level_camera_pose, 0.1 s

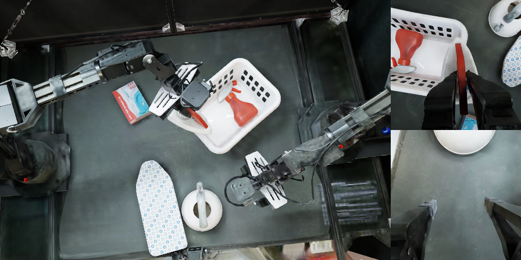R 144 916 54, -33 91 -23, -45 6 89, 63. L -22 790 248, 40 86 -31, -58 -2 -81, 10. Camera 1018, -1 97 24, 100 1 0
R536729264467591477455506589063 L494697312540586469442498419010

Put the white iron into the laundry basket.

L501697316539585466437498423000
